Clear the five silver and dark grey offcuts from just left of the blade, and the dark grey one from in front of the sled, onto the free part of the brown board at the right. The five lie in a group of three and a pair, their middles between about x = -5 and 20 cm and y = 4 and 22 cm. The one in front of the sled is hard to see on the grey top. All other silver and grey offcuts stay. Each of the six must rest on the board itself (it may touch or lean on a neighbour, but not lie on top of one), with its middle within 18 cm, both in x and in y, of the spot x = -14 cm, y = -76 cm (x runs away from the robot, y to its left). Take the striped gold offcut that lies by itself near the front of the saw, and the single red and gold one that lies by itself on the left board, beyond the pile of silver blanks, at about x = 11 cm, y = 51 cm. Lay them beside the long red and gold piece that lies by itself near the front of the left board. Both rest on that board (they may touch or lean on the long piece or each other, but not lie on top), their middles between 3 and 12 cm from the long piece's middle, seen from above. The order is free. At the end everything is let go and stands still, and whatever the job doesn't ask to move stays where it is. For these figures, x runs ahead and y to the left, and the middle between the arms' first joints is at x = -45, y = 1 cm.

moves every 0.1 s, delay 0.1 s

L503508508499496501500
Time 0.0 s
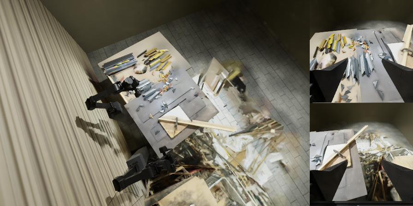C576 R540756210571564529540498408086 L474757352569564534545500411086

L506516516498492501500
L510528527497487502491
L513534535497483502491
L516541540496481503491
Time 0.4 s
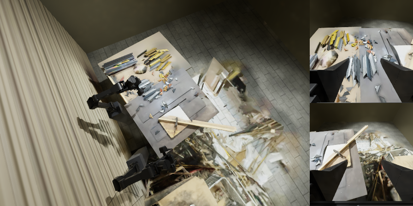C576 R540756210571564529540498408086 L478767362561567543559498419074

L516542542496481503495
L516543542495481503489
L516542543495481503500
L517541542495482502489
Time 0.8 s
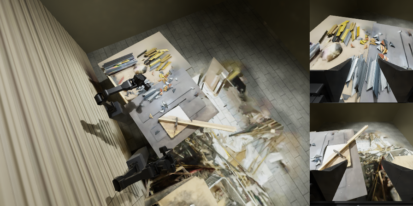C576 R540756210571564529540498408086 L484785378545572552578497438058

L517541543496482502500
L517541542496484502491
L517541542496486502500
L517540544496485502489
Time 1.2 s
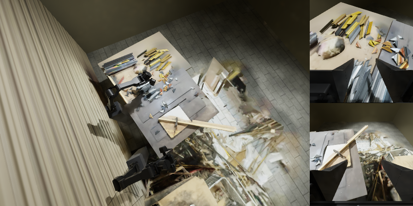C576 R540756210571564529540498408086 L491802395530577556590496457048

L517539545495483502495
L515534541495483502500
L512528538495484501500
L509521527497490500500
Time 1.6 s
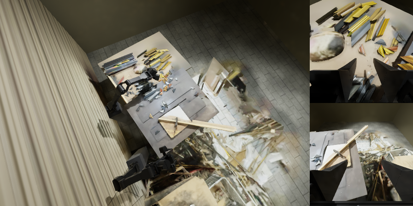C576 R540756210571564529540498408086 L497817412514582556598498479042

L504517518499496500500
L502509508
L502502502
hold
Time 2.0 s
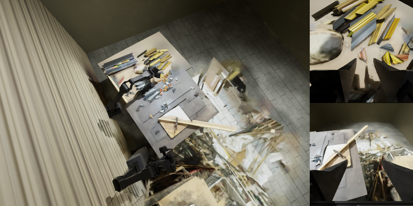C576 R540756210571564529540498408086 L498822417512582556598498483042

hold
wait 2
L500510504499499500500
L501520506498499500500
L499528508498498501500
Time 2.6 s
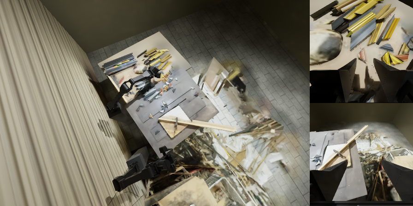C576 R540756210571564529540498408086 L498825418511583555599498483042

L499529508498498501500
L501522508
L501517509
L501508505
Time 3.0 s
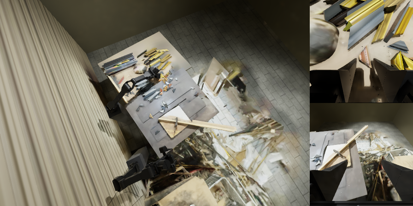C576 R540756210571564529540498408086 L498835421510584554599498486042

L500502502
hold
hold
L500502501
L500504502
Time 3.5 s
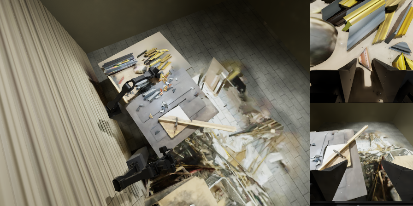C576 R540756210571564529540498408086 L499835421510584554599498486042

L500504501
L500505502
L499507502
L499505502
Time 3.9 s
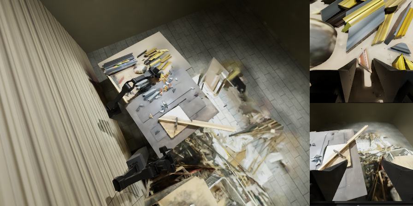C576 R540756210571564529540498408086 L499835422510583555599497485042

L500500500
L500500500500500500500
hold
hold
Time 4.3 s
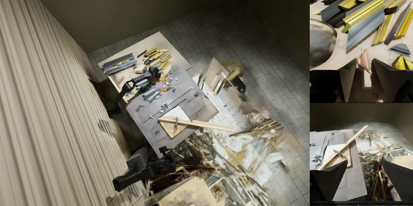C576 R540756210571564529540498408086 L499835422510583555599497486042

L500501500
L499501500
L499501499500500500495
L500501499500500500495
L500501499500500500492
L501501500500500500492
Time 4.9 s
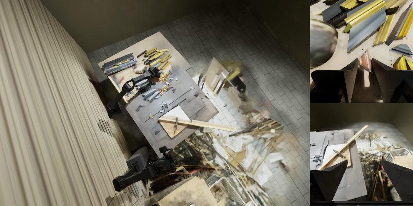C576 R540756210571564529540498408086 L498835423510583555599498486035

L500500499499500500495
L501500499499500500492
L501500500500500500495
L500500500500500500492
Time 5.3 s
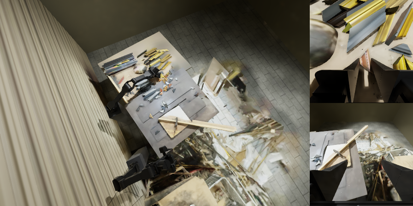C576 R540756210571564529540498408086 L499835423510583555599498486027

L499501500500500500492
L500500500500500500495
L500500500500500500506
L500495499
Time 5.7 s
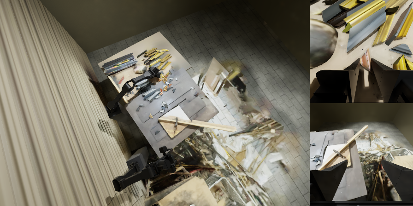C576 R540756210571564529540498408086 L499835423509583555599498486026

L500490497
L500484496
L499479497
L500484499
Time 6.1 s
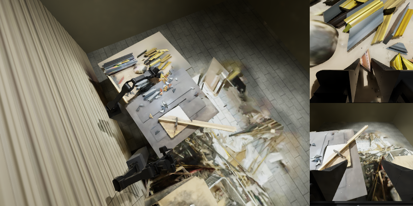C576 R540756210571564529540498408086 L499831421510584554599498485026

L499492501
L499498502
L500497501
L500497501
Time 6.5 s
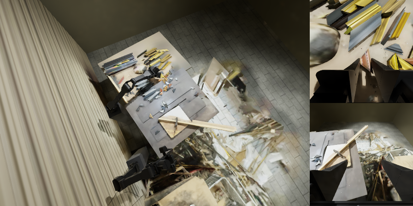C576 R540756210571564529540498408086 L499829421510583554599498486026

L500498501
L500498501
L500498501
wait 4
L495489494500502500500
L490479490500503500500
L477467483500508501500
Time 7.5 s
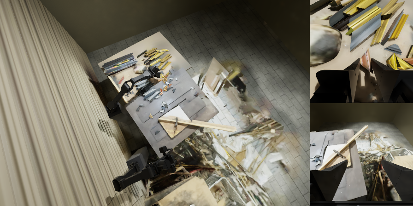C576 R540756210571564529540498408086 L497825419511583554599497484026

L465461479500511501500
L454465477500513501500
L448469476500514501500
L441481477500512501500
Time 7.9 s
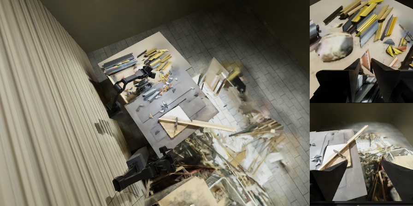C576 R540756210571564529540498408086 L480811410519584552595498468026

L437488478500509501500
L435497479500506501500
L435499480500505500500
L435506482500504501500
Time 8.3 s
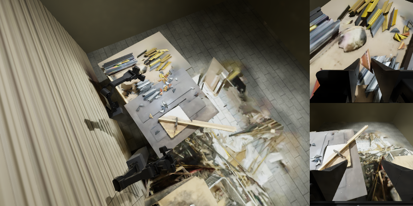C576 R540756210571564529540498408086 L454807402523584550591499459026

L435510483
L440523487500504501500
L444534490500507501500
L459540495500507501500
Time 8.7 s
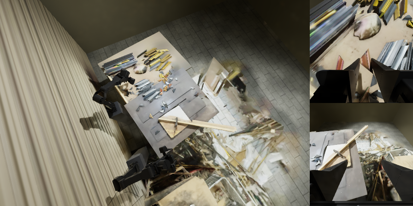C576 R540756210571564529540498408086 L429815396525584548589500454026

L471542499500505500500
L486535502500503499500
L493528502
L500522502
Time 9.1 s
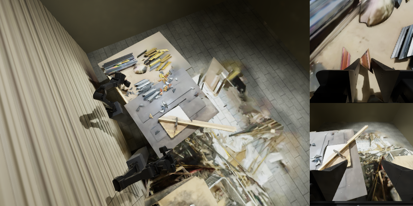C576 R540756210571564529540498408086 L421829396528584547586500449026

L501520502
L501512501
L499505500
hold
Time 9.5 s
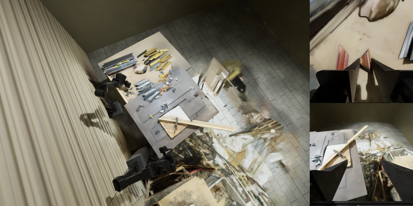C576 R540756210571564529540498408086 L421833397528584547586500449026

hold
L501502500
L501504499
L501504499
L500504499
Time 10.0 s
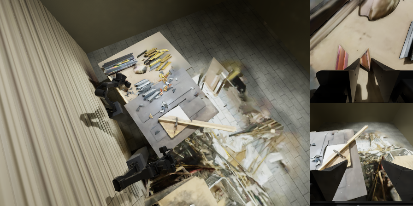C576 R540756210571564529540498408086 L421834397528584547586500449026

L500505499
L499505499
L500505500
L500500500
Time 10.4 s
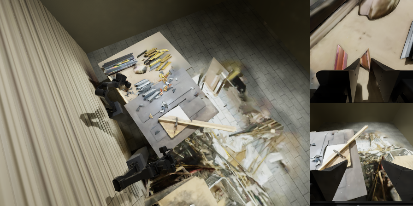C576 R540756210571564529540498408086 L422835397528583548586500449026

L500500500
hold
hold
L499500499500499500515
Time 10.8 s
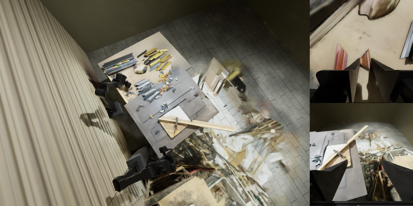C576 R540756210571564529540498408086 L422835397528584547586500449026

L499500499500500500515
L499500499500500500509
hold
hold
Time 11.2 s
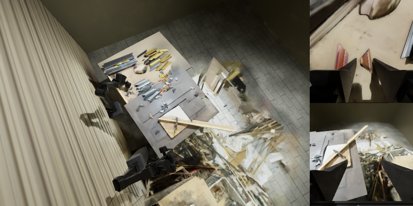C576 R540756210571564529540498408086 L421835397528583547586500449040

hold
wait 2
L500488496
L499476491500501500500
L508465483499506501500
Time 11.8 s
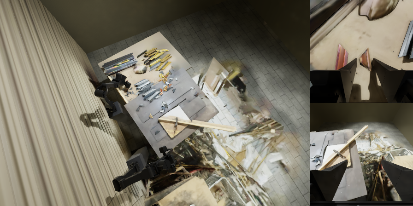C576 R540756210571564529540498408086 L421831395528584547586499449040

L519459477499510501500
L533456470499516501500
L540458467499519501500
L547464464499522501500
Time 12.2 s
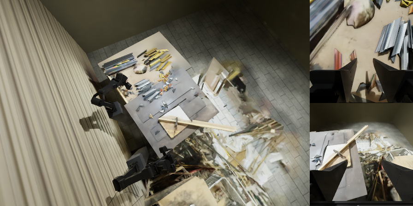C576 R540756210571564529540498408086 L432815384535585539574500433040

L550470463500523502500
L553480463500524502500
L556486463500524502500
L558494464499523501505
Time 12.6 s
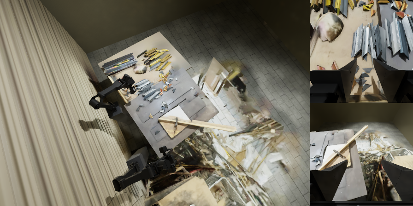C576 R540756210571564529540498408086 L453806369544587525548501412040

L558498464499523501505
L558500465500522502505
L559499464501521502500
L558499464500518502500
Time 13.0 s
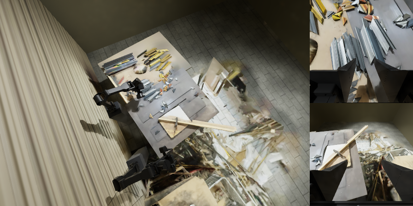C576 R540756210571564529540498408086 L476806354547588509519501402044

L558499465500517501500
L558500465500516501500
L558499465501515501500
L558498464501514501505
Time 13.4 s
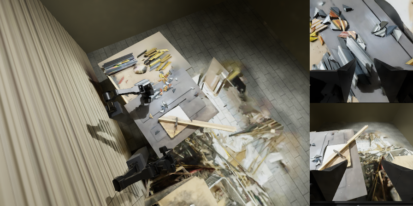C576 R540756210571564529540498408086 L499806340546589499496501400044

L558499465500513501505
L557500465500512501500
L557500466501511501500
L551505468501509501500
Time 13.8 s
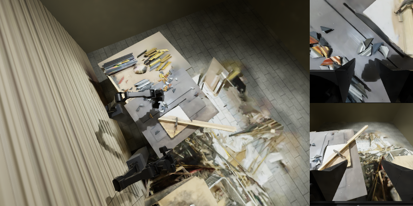C576 R540756210571564529540498408086 L522807326543590492479501402048

L545509472501508502500
L530515483500505501500
L517516491
L508510498
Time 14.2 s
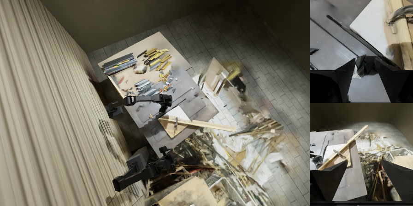C576 R540756210571564529540498408086 L535813318540591489471501404048

L503502500
hold
L501498500
hold
L502502501500505498500
L504505502500510497500
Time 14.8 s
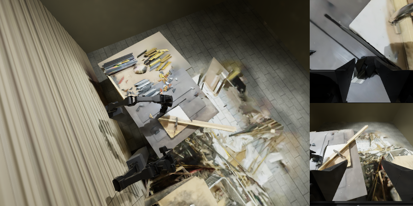C576 R540756210571564529540498408086 L536814317541591488470501405048

L505509503499517496496
L506511503499521495500
L506512501499517495500
L505510500499511497500
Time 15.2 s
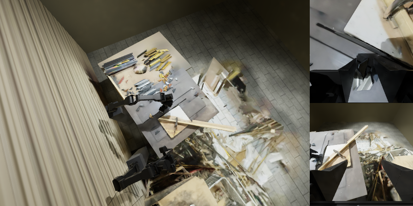C576 R540756210571564529540498408086 L538818319542588477447503415042

L505512497499504499500
L506513497
L506513497
L504513498
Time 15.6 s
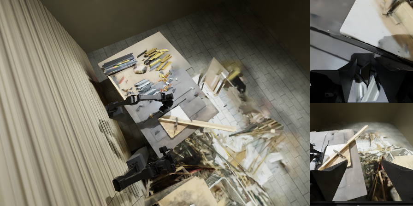C576 R540756210571564529540498408086 L540823318542587475445502417042

L498507502
L493505505
L491504505
L490504507
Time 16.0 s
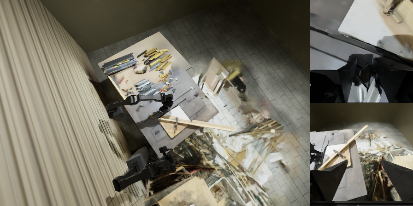C576 R540756210571564529540498408086 L539823318543586474445503417043

L490504506
L491504507
L494504505
L496504502
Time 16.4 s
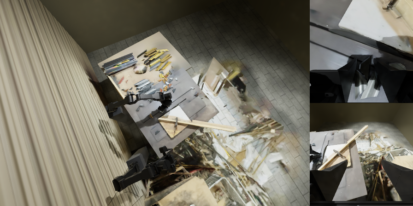C576 R540756210571564529540498408086 L536823320544586474445503417043

L498503501501500501495
L498503501501500501495
L499503501500500501492
L499504502500500501492
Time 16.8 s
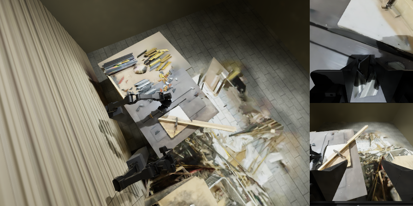C576 R540756210571564529540498408086 L536824320543586474444502417036

L499503503500499501495
L499503502500500500492
L499502501500500500495
L499502500500500501492
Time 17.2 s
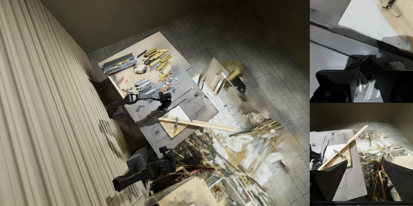C576 R540756210571564529540498408086 L536824320543586474444503417025

L499503500500500501492
L499503500500500501495
L499502500500500501492
L499502500500500501495
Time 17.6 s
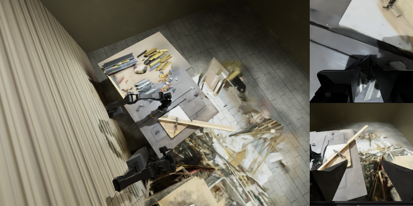C576 R540756210571564529540498408086 L536824321543586474444503417024

L499502500500500500495
L498497500500500500506
L497493501
L496486501
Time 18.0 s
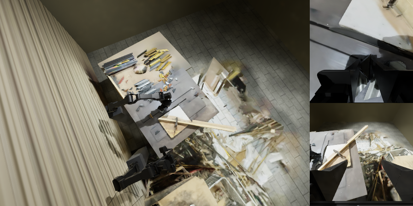C576 R540756210571564529540498408086 L535823321542587475445502417024

L497480501
L499484499
L501491499
L501498498
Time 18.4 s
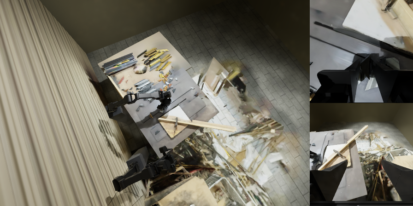C576 R540756210571564529540498408086 L534819322542587475445503416024

L501497499
L501497498
L501497498
L501497498
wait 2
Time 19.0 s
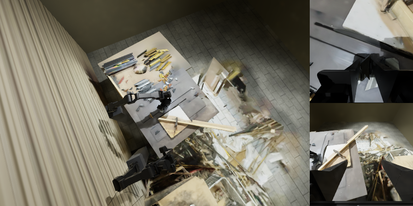C576 R540756210571564529540498408086 L534819322542587475445503416024

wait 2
L491499492500502500500
L483499483500504500500
L470498472500507501500
L462497465500509501500
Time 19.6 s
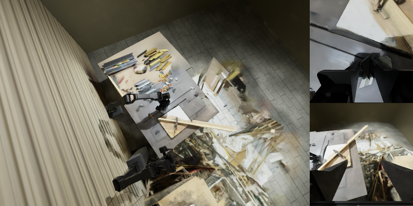C576 R540756210571564529540498408086 L527818316541587473441502419024

L456496459500511500500
L454496456500511500500
L453496456500512500500
L453496456500514500500
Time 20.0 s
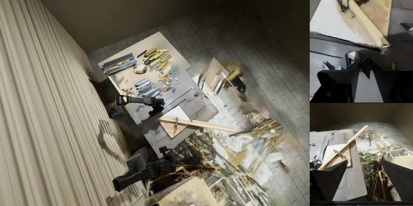C576 R540756210571564529540498408086 L509816299535587467429502430024

L453496457500515500500
L453495456500515501500
L454496456500515501500
L455498457500516500500
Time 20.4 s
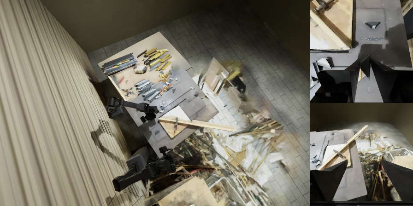C576 R540756210571564529540498408086 L490814281527587460415502447024

L466506466500514500500
L477511473500511500500
L489516484500506500500
L497518491
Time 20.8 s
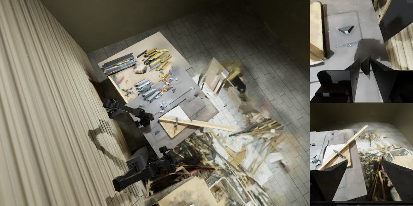C576 R540756210571564529540498408086 L480817270521587456408502461024

L500520495
L501519496
L501510498
L501503500
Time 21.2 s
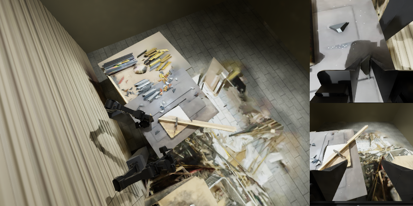C576 R540756210571564529540498408086 L480823268521587456408503462024

L499501501501500501515
L499501501501500501515
L500501501500500500509
hold
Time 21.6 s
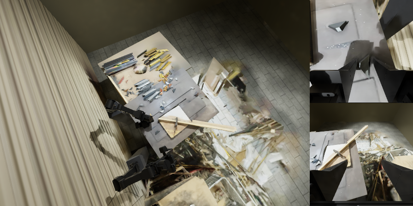C576 R540756210571564529540498408086 L480823268521587456408502461039

hold
hold
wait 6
L500488505
L499477510500499500500
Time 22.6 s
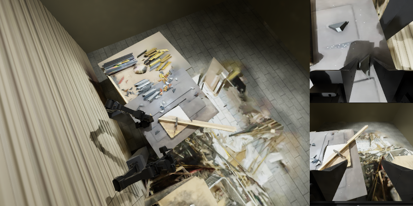C576 R540756210571564529540498408086 L480822269521587456408502461038

L509472523501490501500
L519475533502481502500
L532483544502475503500
L539490549502473502500
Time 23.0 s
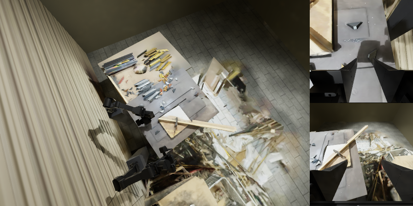C576 R540756210571564529540498408086 L487813281527589464418501442038

L544494552502474502500
L544496552502476502500
L544496551501477503505
L544496551501477503505
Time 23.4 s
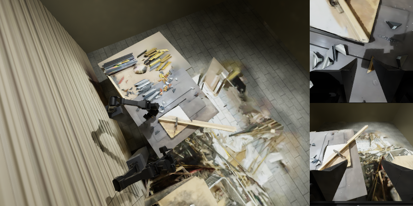C576 R540756210571564529540498408086 L505811302535591477443502418039

L544495551501477503506
L543496550501478503500
L540496546501480503500
L537497542501482503500
